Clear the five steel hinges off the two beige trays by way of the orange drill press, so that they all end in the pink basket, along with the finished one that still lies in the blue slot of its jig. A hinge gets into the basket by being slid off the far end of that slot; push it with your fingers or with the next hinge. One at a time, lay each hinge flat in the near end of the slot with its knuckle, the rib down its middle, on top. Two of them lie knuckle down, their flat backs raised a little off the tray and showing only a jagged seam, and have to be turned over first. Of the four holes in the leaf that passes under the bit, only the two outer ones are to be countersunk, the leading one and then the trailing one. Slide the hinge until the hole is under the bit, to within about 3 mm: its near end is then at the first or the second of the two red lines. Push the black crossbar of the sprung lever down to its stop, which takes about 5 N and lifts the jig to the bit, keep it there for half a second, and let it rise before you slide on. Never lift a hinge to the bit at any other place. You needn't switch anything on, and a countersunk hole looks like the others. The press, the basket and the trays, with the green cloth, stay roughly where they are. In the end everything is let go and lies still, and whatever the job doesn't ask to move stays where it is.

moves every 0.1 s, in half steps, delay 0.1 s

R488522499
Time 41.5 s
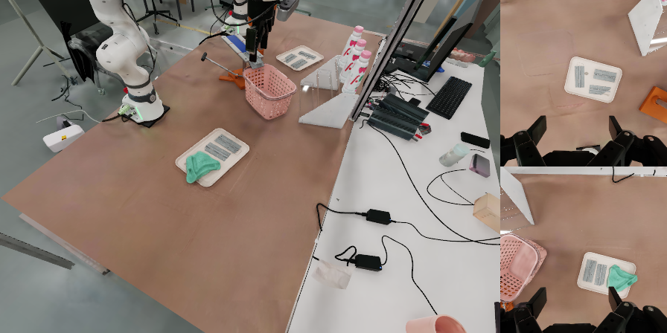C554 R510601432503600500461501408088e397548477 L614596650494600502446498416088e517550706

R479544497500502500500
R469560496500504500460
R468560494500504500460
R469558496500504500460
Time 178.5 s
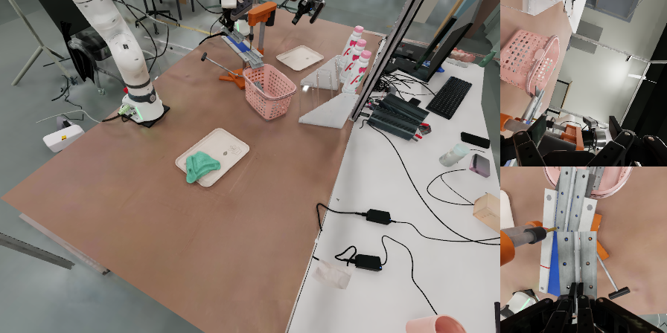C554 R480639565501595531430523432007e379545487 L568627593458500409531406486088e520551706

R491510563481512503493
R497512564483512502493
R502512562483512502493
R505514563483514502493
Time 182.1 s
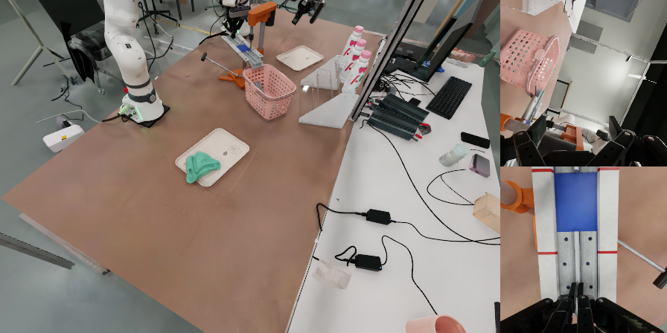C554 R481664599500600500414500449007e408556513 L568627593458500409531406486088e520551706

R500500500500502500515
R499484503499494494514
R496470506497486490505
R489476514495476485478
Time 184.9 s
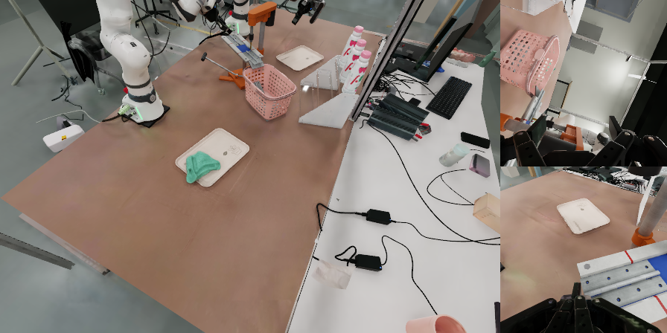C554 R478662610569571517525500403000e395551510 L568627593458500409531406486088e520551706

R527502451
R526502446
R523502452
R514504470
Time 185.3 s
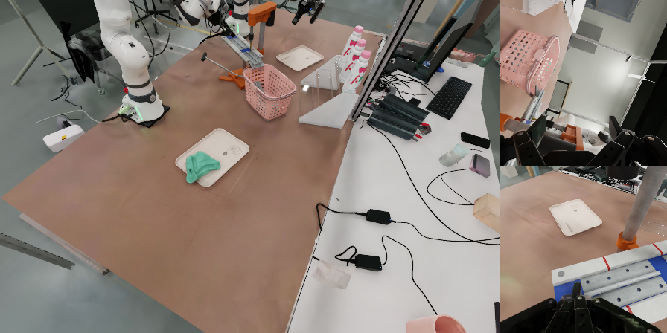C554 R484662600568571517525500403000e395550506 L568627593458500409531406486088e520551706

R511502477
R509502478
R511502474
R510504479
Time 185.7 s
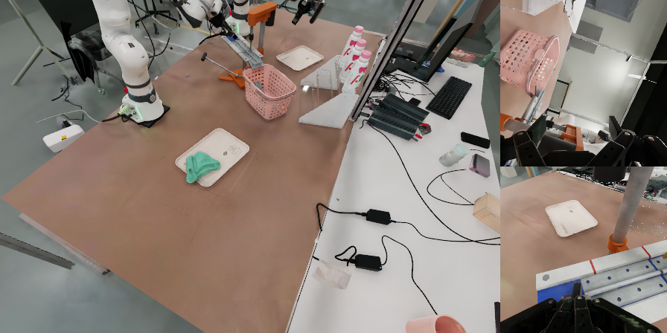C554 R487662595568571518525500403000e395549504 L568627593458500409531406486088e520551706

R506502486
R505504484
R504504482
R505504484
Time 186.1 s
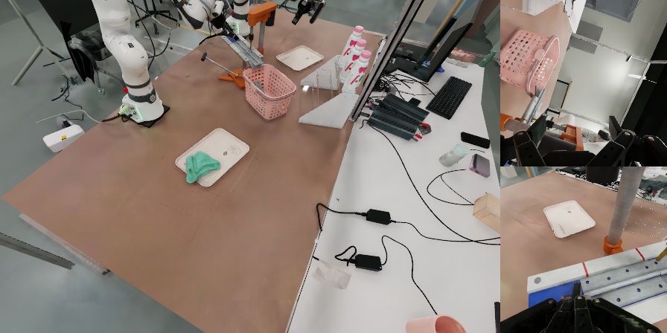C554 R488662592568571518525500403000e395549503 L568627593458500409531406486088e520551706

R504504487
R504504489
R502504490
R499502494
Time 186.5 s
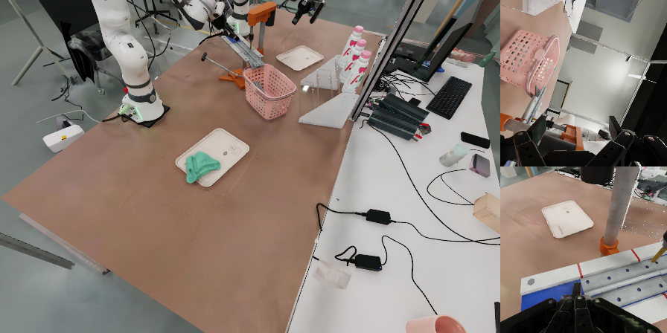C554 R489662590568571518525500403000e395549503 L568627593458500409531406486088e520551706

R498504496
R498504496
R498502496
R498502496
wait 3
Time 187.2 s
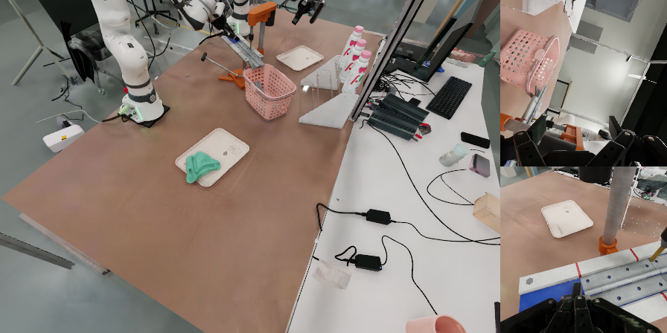C554 R489663590568571518525500403000e394548502 L568627593458500409531406486088e520551706

hold
R480486497
R462472495
R438472489496502506500
R430488482495506512500
R435502482494506514500
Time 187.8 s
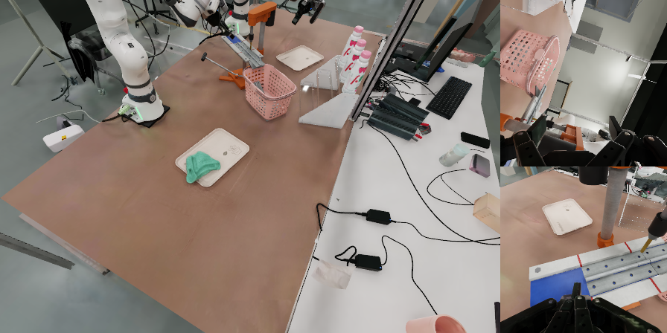C554 R481659588566573516524500403000e387546498 L568627593458500409531406486088e520551706

R437506483495506516500
R436512481494506519500
R435516482492506520500
R437518483493508522500
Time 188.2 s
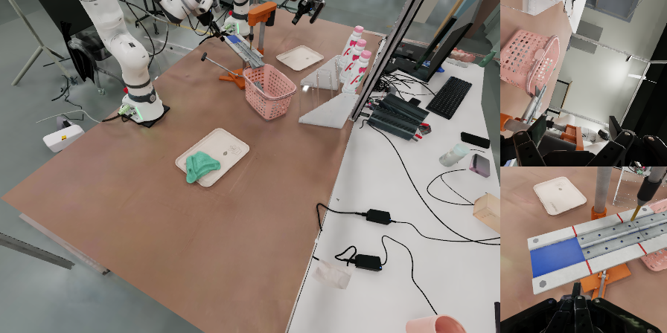C554 R467662583557582510519499402000e381545493 L568627593458500409531406486088e520551706

R437524483492508524500
R442526482492508524500
R442526482493508522500
R439526482494508523500
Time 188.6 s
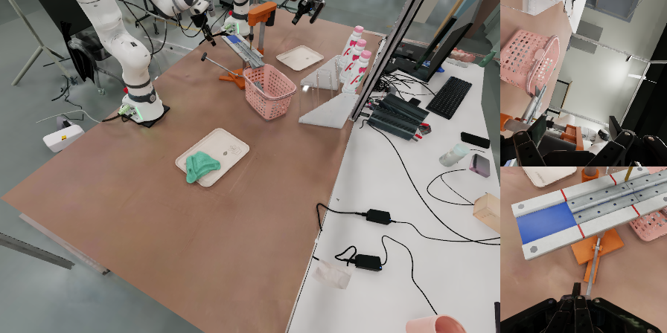C554 R455667579543590502513496401000e378545491 L568627593458500409531406486088e520551706

R439526482494508523500
R448532490495504516500
R456542498496502511500
R462556504
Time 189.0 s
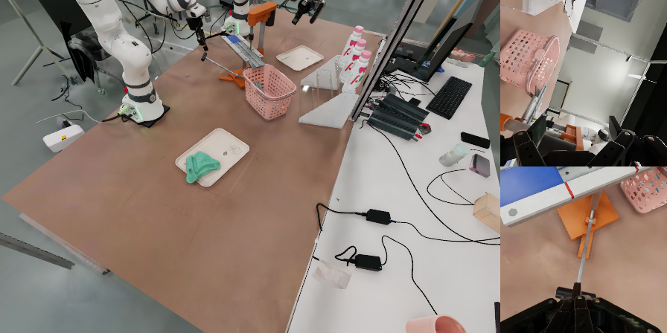C554 R443674575530595496509493401000e378545491 L568627593458500409531406486088e520551706

R469556509
R476556510
R479560508
R486556507
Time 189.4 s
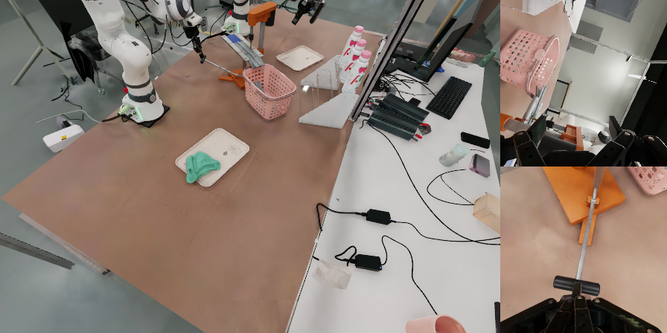C554 R437685576529596496508493401000e381546497 L568627593458500409531406486088e520551706

R494546505
R500526504
R502516504
R504512503
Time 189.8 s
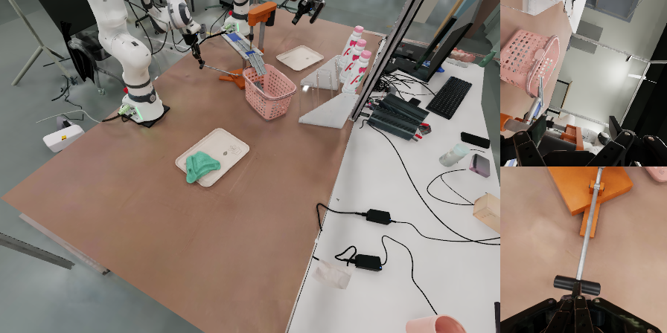C554 R435693576528596496508494401000e386547503 L568627593458500409531406486088e520551706

R504512503
R504510503
R504508503
R504508503
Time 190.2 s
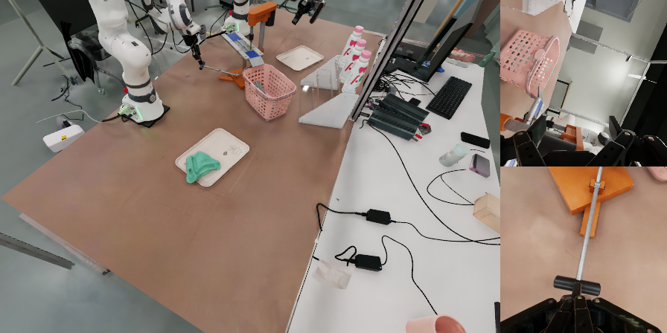C554 R434694576529596496508494401000e387547504 L568627593458500409531406486088e520551706

R504506503
R504506503
R504506503
R505496502
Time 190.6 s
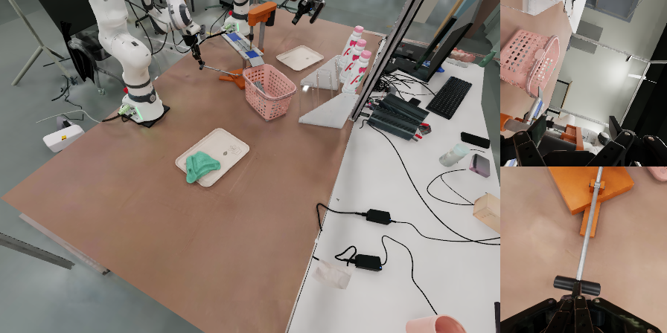C554 R434694576529596496508494401000e386547503 L568627593458500409531406486088e520551706

R508486503
R516446501
R521410498
R536398504502498490500
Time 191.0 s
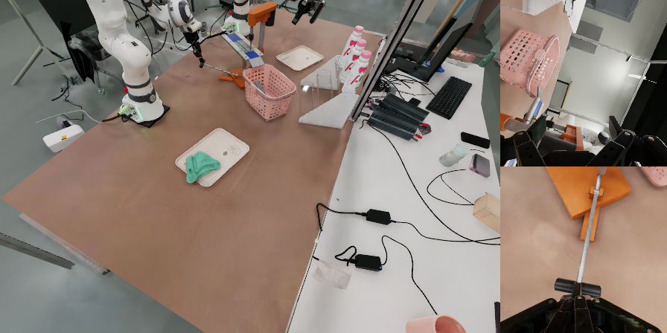C554 R437687577529596497508494401000e384547500 L568627593458500409531406486088e520551706

R544412511503496483500
R557440525506494472500
R570444532507494465500
R569450534510494461500
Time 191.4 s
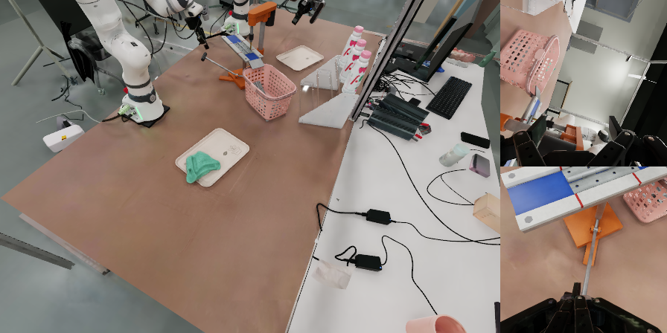C554 R448670579543590501510496401000e376545492 L568627593458500409531406486088e520551706

R567452535510496463500
R566458536509496469500
R562468534506496472500
R561486536504496482500
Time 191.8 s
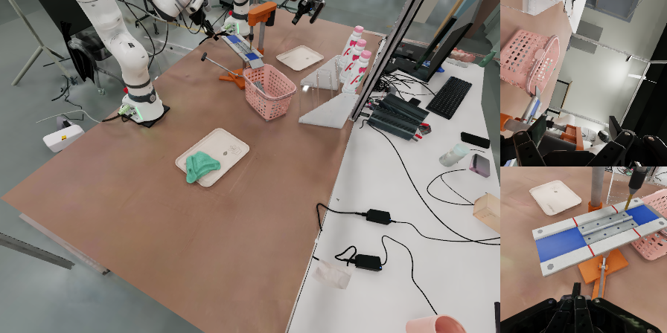C554 R461660586563577508513499401000e378545494 L568627593458500409531406486088e520551706

R565496539503498487500
R563500540503498492500
R561504541502498495500
R557510538
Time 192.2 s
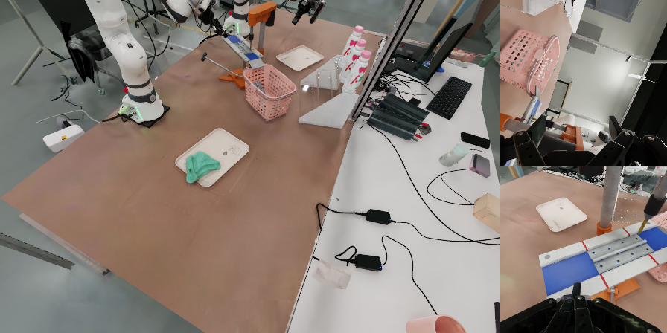C554 R474659592570571510514500401000e386547500 L568627593458500409531406486088e520551706

R558514540
R552512518
R540508495
R528502475
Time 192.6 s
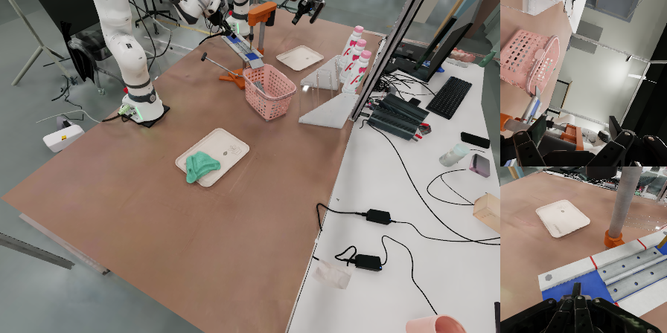C554 R485663596570571510514500401000e395550506 L568627593458500409531406486088e520551706

R521500471
R519498466
R521496462
R527498452502506499500
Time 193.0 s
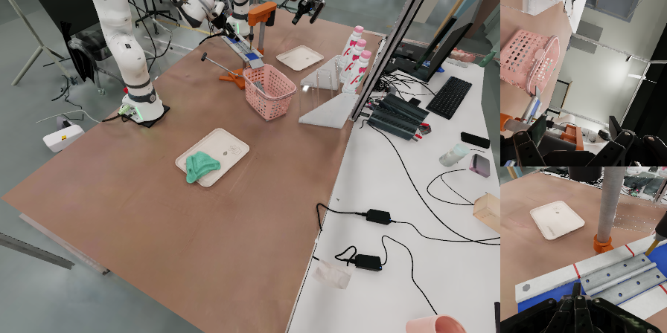C554 R490663589570571510514500401000e396549504 L568627593458500409531406486088e520551706

R534500443502514499500
R531498451499516498500
R527496457499524498500
R521498462500532500500
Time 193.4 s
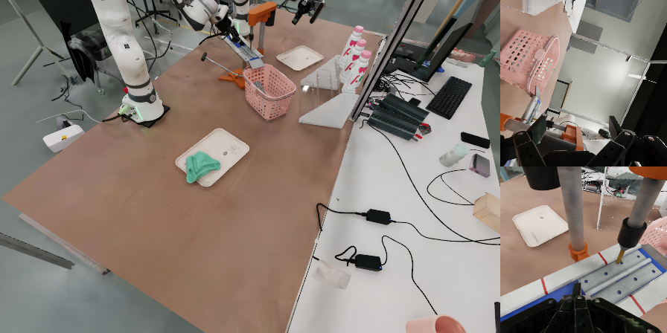C554 R497663577571571503503500400000e395549501 L568627593458500409531406486088e520551706

R514498479498522501500
R512500487498510501500
R513500482500506500500
R516498478500506500500
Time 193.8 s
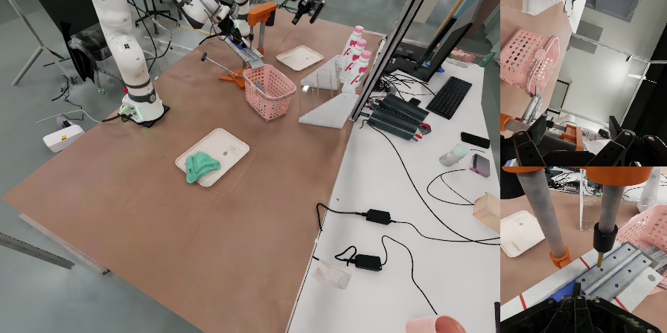C554 R500663572570571492489500401000e396549502 L568627593458500409531406486088e520551706

R509498487
R506498490
R506498490
R508498489
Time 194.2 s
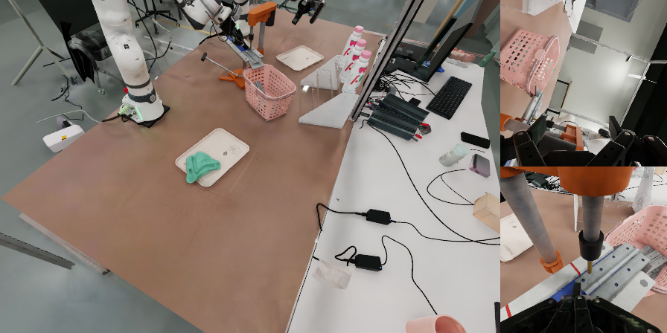C554 R502663568570571491487500401000e396549501 L568627593458500409531406486088e520551706

R507498492
R505498493
R506498495
R504498498
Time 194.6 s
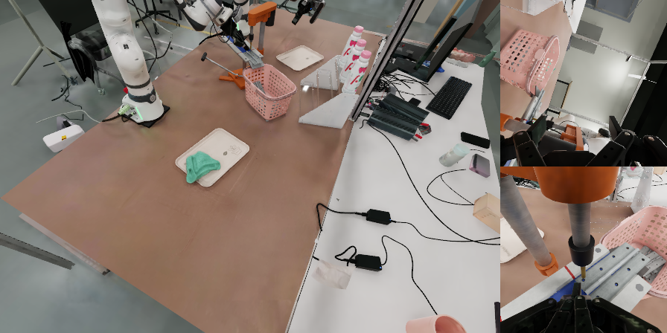C554 R504663566570571491487500401000e396549500 L568627593458500409531406486088e520551706

hold
R499498503
R500496504
R500496504
R501498502
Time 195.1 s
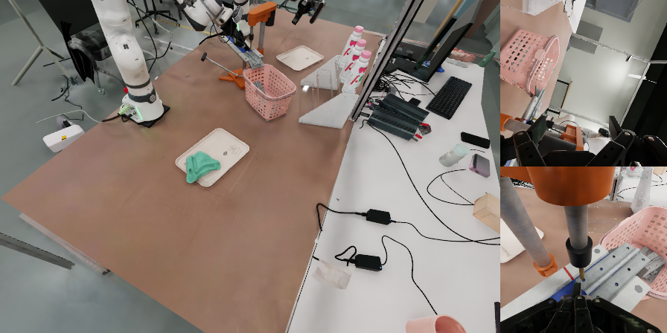C554 R504663566570571491487500401000e396549500 L568627593458500409531406486088e520551706

R501500502
hold
R494488501
R487476502
R486480482
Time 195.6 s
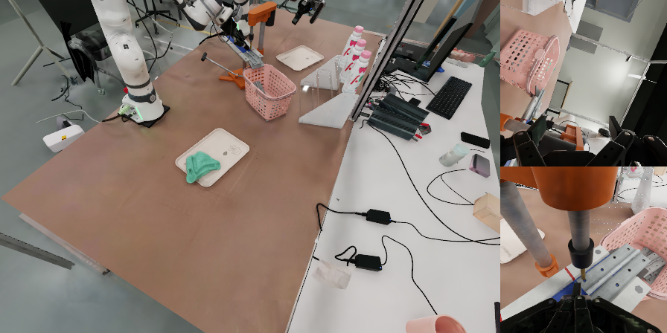C554 R503661566570571491488500401000e395548500 L568627593458500409531406486088e520551706

R491494460
R497510454
R502508463
R501512479
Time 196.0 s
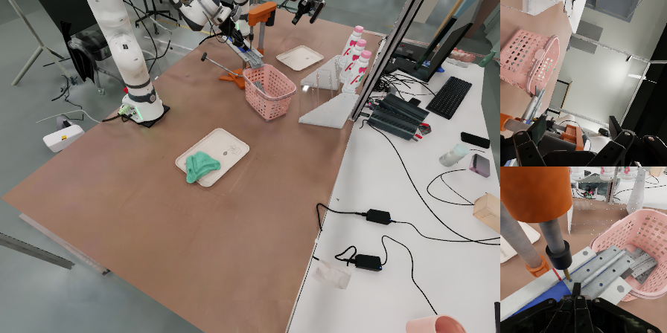C554 R502660559570571491487499401000e392547497 L568627593458500409531406486088e520551706

R500516491
R502514499
R502512499
R502506499
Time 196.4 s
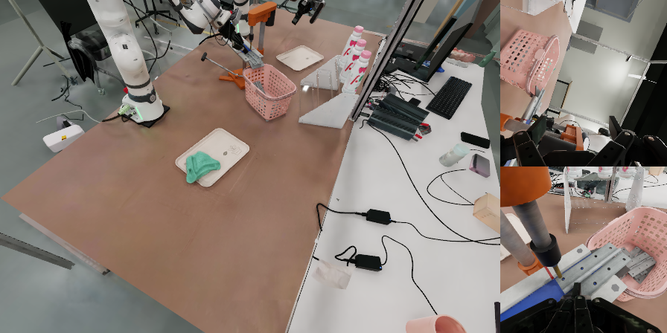C554 R502663557570571491487500401000e392547497 L568627593458500409531406486088e520551706

R500506500
R499506503
R497506504
R497506504
R496506506
R496506505
R497506504
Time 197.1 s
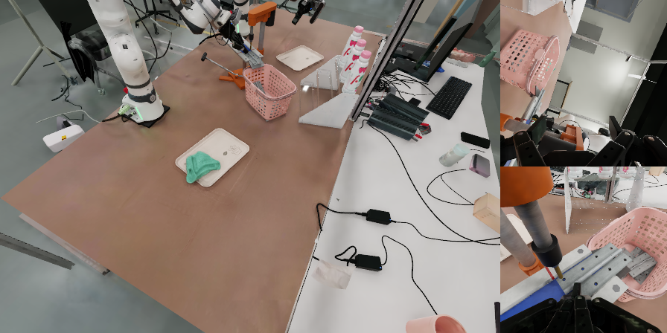C554 R502663558570571491487500401000e392547497 L568627593458500409531406486088e520551706

R496490502
R496476502
R498476501
R499486498
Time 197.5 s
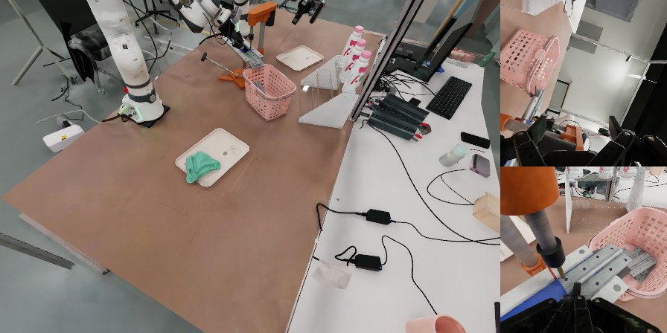C554 R502661558570571491488500401000e391547496 L568627593458500409531406486088e520551706

hold
hold
R502496499
R500496500
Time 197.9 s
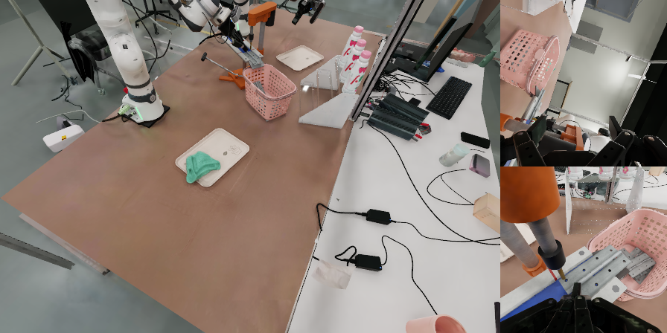C554 R502660558570571491487500401000e390547496 L568627593458500409531406486088e520551706

hold
hold
hold
hold
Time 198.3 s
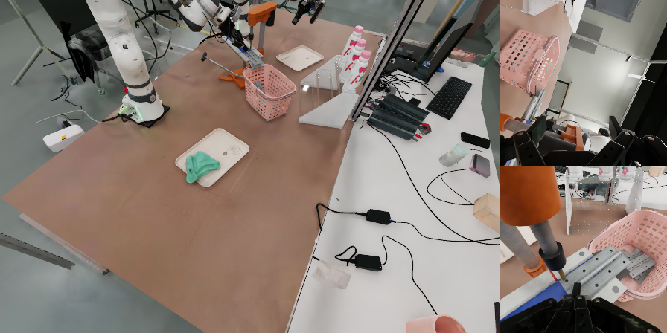C554 R502660558570571491487500401000e390547496 L568627593458500409531406486088e520551706

R502508495
R504514494
R505516493
R506512499
R504508500
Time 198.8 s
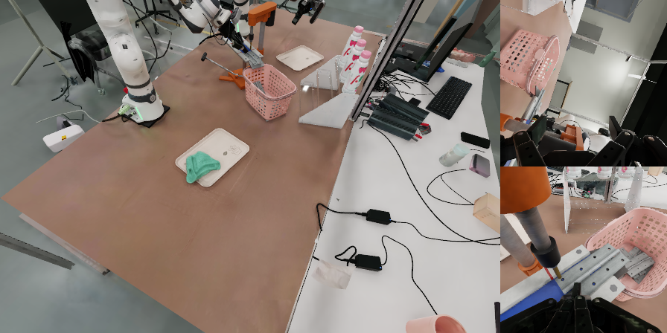C554 R502662557570571490487499401000e391547496 L568627593458500409531406486088e520551706

R504510503
R503512501
R503508501
R501508502
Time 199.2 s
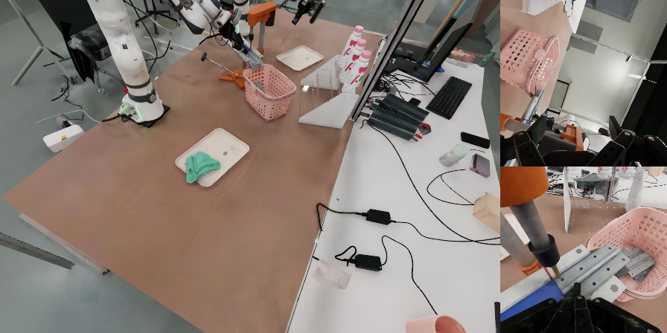C554 R502663557570571491487500401000e392547497 L568627593458500409531406486088e520551706

R499508503
R498508505
R497508508
R496508509
R496508506
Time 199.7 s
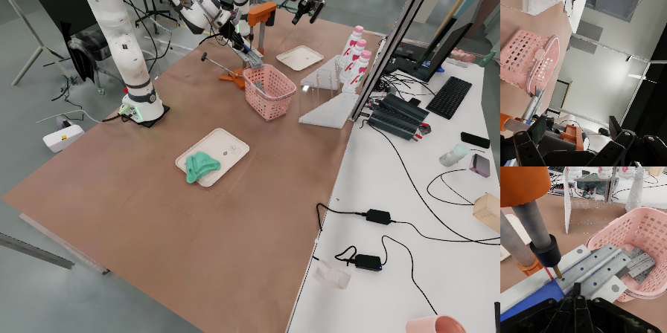C554 R502663557570571491487500401000e392547497 L568627593458500409531406486088e520551706

R496508505
R497508504
R497508504
R497508504
R497508504
R497508504
R497508504
R497508504
R497508504
R497508504
R497508504
R497508504
R497508504
R497508504
R489490496
R482474491
R480466465501498502500
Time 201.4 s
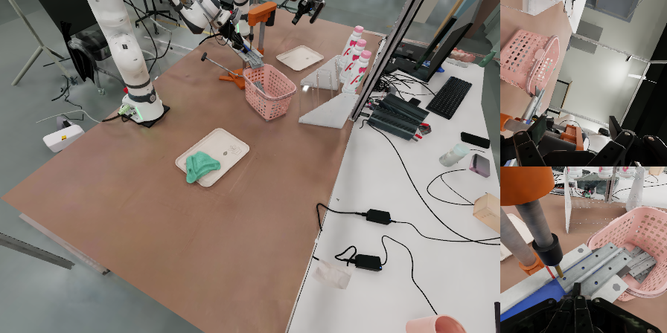C554 R501662558570571491487500401000e391547496 L568627593458500409531406486088e520551706

R486468442499496503500
R497488428498490510500
R505492430499486512500
R524492436499478516500
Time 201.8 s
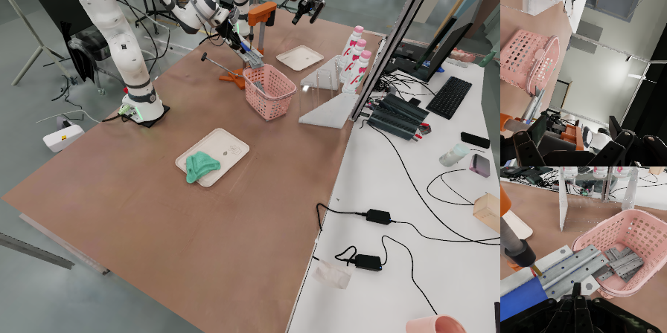C554 R499658546567574493492498400000e383545490 L568627593458500409531406486088e520551706

R532496443497474520500
R527496469497484513500
R520498481497486513500
R512498489498486510500
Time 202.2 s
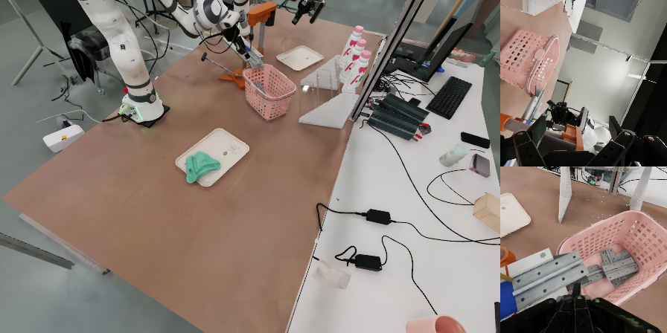C554 R504658536559581501507496400000e384545487 L568627593458500409531406486088e520551706

R528496470498484514500
R522498477498486510500
R527498486498482514500
R521498494498486510500
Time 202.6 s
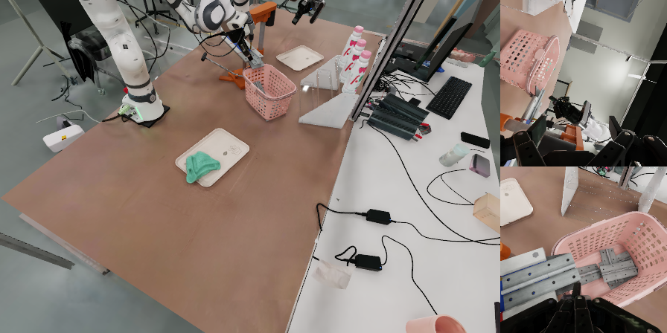C554 R508658532551586505518495402000e386545486 L568627593458500409531406486088e520551706

R532498488497480517500
R539502489496472522500
R550502488496468527500
R537498497499480516500
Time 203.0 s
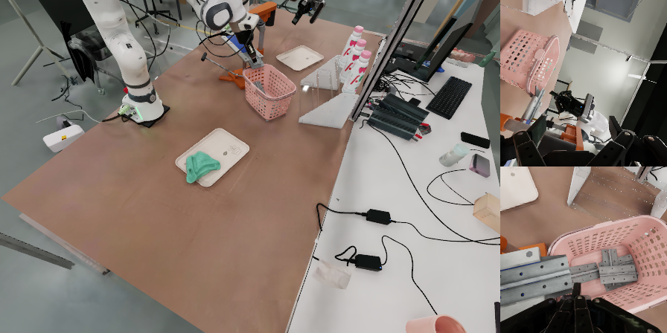C554 R514659529539592509534496406000e391546488 L568627593458500409531406486088e520551706

R527506500500484513500
R516512501497482513500
R526510498498484514500
R522506504499490507500
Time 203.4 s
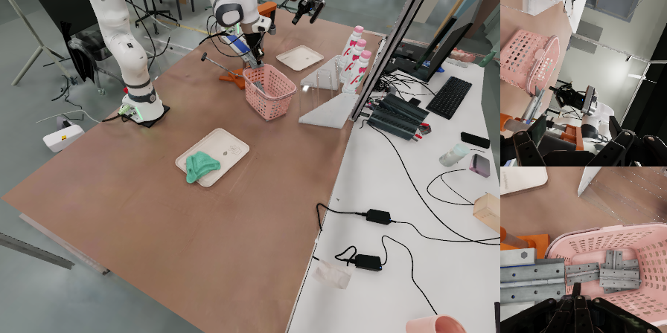C554 R519662529526596512546499411000e398548493 L568627593458500409531406486088e520551706

R505508509500494504500
R500508509
R504506507501496502500
R502502508
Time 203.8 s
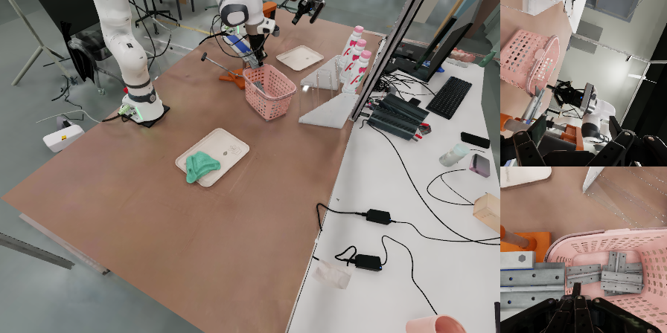C554 R521664530523597513550500413000e402550496 L568627593458500409531406486088e520551706

R498496510
R494496510
R496494505
R499494498
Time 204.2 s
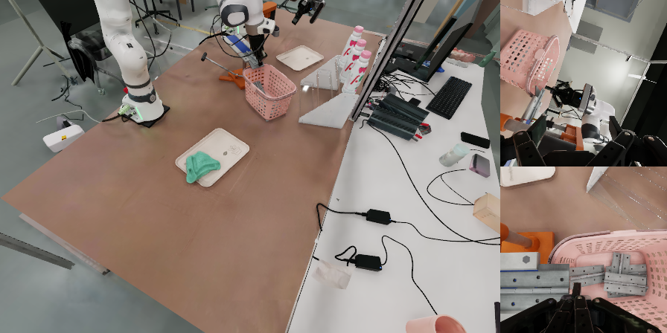C554 R520665532522597513551501414000e403550496 L568627593458500409531406486088e520551706

R502494499
R501496497
R501496497
R501496497
R502496499
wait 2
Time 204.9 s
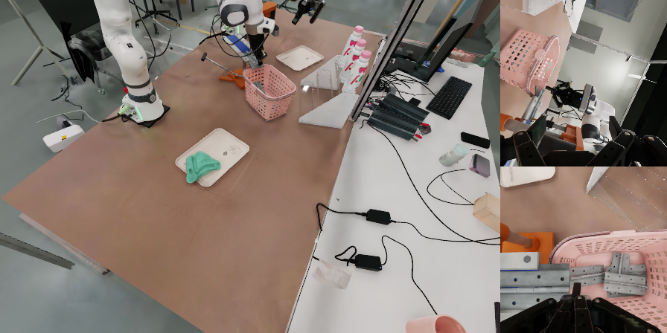C554 R520664532522597513551500414000e402550496 L568627593458500409531406486088e520551706

hold
R499498503
R496498506
R495500507
R493502508
R496500506
R496500506
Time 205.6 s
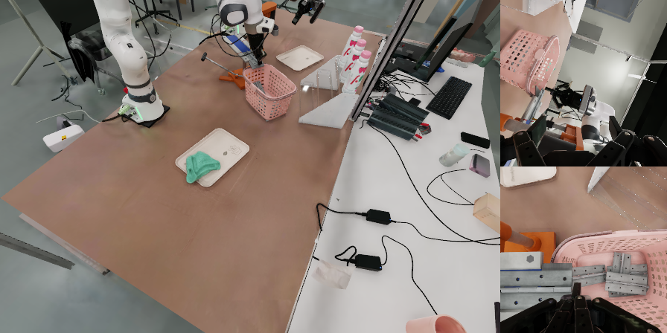C554 R519664533522597513551500414000e402550496 L568627593458500409531406486088e520551706

R497500504
hold
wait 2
R490486489
R481470476
